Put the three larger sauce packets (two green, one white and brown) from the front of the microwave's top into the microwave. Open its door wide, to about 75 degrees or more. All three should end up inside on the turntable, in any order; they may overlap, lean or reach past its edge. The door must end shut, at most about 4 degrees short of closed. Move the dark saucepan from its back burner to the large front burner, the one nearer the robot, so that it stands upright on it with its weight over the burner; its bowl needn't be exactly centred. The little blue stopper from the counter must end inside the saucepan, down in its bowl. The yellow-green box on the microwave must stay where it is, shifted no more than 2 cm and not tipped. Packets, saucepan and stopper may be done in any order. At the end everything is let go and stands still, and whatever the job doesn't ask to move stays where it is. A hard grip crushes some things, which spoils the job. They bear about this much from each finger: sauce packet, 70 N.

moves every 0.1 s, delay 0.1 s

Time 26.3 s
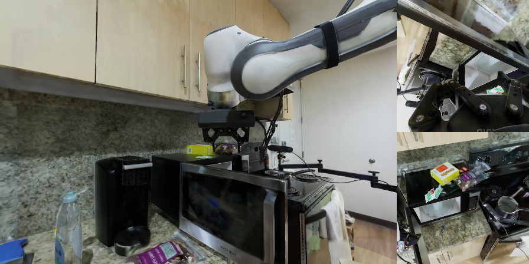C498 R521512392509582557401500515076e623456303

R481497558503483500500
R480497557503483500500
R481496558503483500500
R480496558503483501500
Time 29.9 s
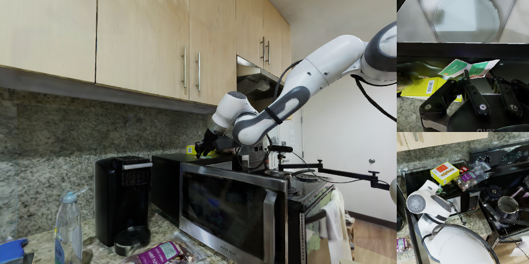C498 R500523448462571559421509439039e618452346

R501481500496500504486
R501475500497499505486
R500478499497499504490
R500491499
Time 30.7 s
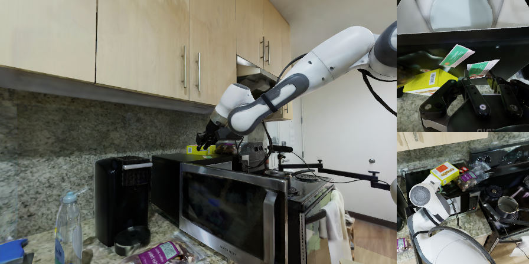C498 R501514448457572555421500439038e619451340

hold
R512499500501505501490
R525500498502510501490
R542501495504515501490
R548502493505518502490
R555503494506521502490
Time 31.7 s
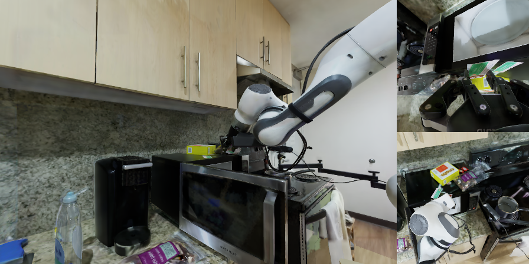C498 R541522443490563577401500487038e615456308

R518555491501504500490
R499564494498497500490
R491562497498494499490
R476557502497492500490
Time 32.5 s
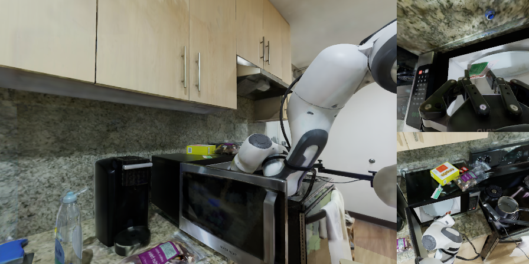C498 R523565446478567571405501470038e586467322

R443522528500493500490
R452518529500494500490
R460514530500496500490
R475510526
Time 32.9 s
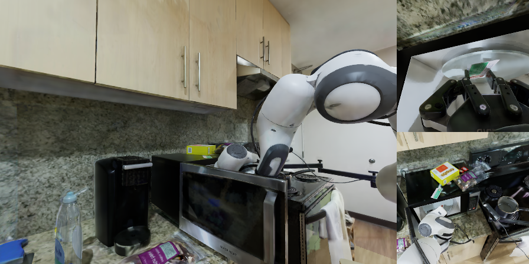C498 R506571456473567569407501463038e577474335

R484508522
R494504512499499500522
R497501503499499500522
R500499498500500500522
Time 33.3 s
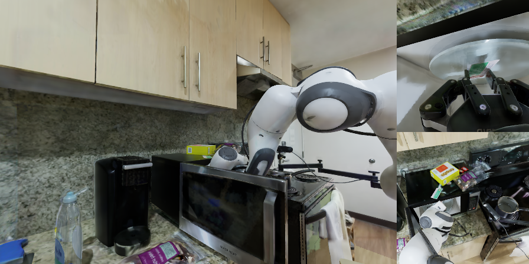C498 R502573462473567569407501462047e574477343

R500499498500500500513
hold
hold
hold
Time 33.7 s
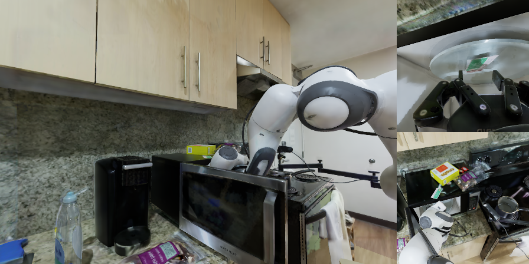C498 R502573462473567569407501463060e575476343

hold
hold
hold
R507495489
R514490478500501500500
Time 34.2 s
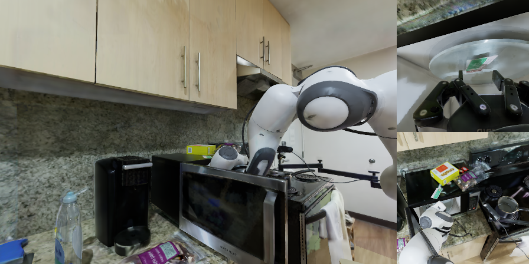C498 R502573461473567569407501462060e576475340

R530488473499505500500
R540490477499508500500
R552492483499510499500
R557492483499511500500
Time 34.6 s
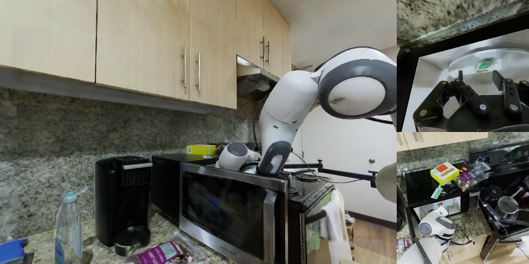C498 R521568451481569570403501474060e584468327

R556480483498515500500
R550467485499517500500
R530451490499517499500
R514442494500516500500
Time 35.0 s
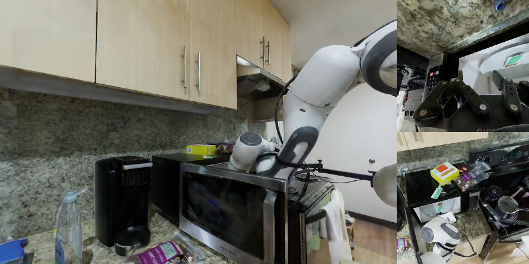C498 R538556447496569572400500495060e594462318

R501436499500515500500
R497437501500513499500
R485441506499509499500
R476443509498505500500
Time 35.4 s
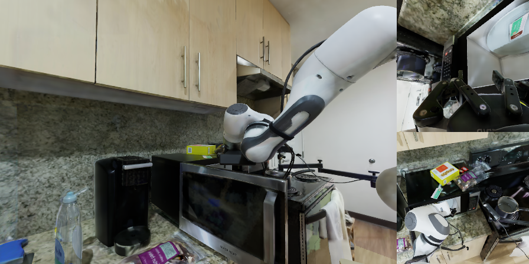C498 R536530448510569572401501514060e602458315

R462453513496498501500
R455461516494494501500
R455474517494491501500
R459480516496490500500e490502534
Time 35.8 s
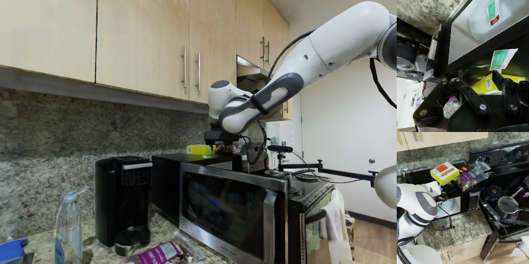C498 R517511454502575566400500503060e601457327

R468490511497492500500e484507518
R475494507498495499500
R487495503
R497498501
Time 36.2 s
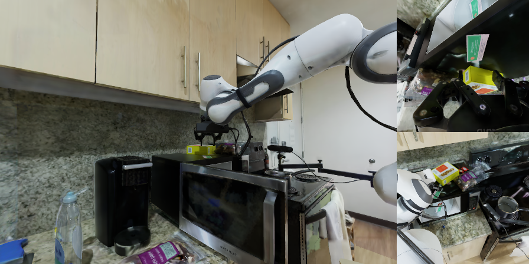C498 R508509456498577564400500497060e598458333

R501501501
hold
hold
hold
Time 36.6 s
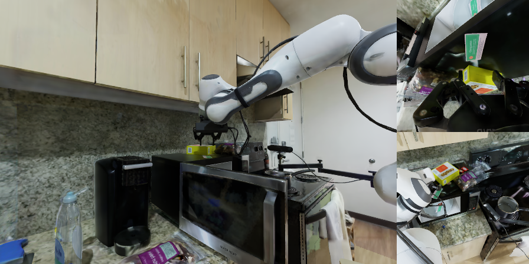C498 R508509456498577564400501497060e597458333

hold
R500509503502500500500
R500519505503500500500
R501529508505500500500
R500529508505500500500
R500523505504500501500
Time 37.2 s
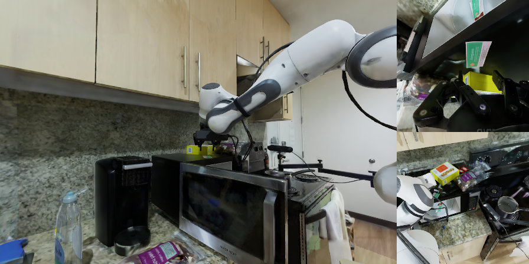C498 R508519459498573568400501497060e594460331

R499517503
R500510501
R500507501
R500503499500500500487
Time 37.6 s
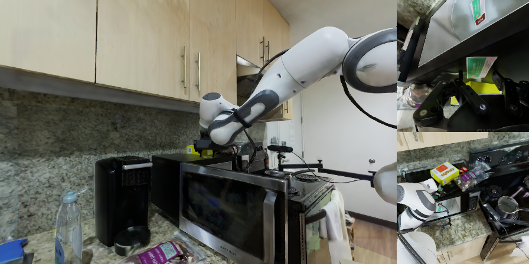C498 R508524460497572569400500496060e592461331

R500502498500500500487
R501502498500501499479
R503502498499501499489e498501496
R503502498499501499478
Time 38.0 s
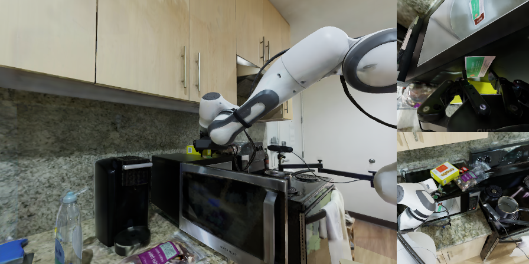C498 R508523459498572570400500497040e592461330

R503502499499500499484
R502491499500500500484
R501480499500500500484
R500475498
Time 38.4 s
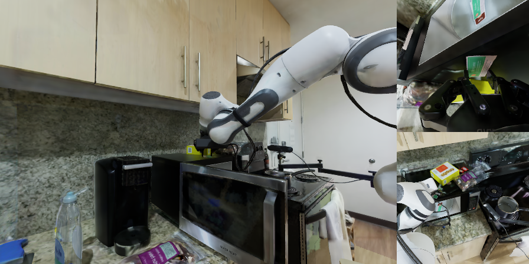C498 R508518459497572570400500496040e592461330

R501479499
R502491500
R501498499
hold
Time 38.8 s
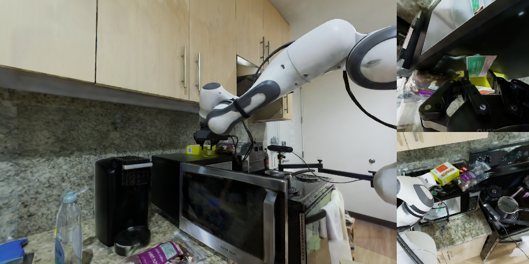C498 R508514459498572569400500496040e594460330

hold
hold
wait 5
R514501496501502500490
R528503492502503500490
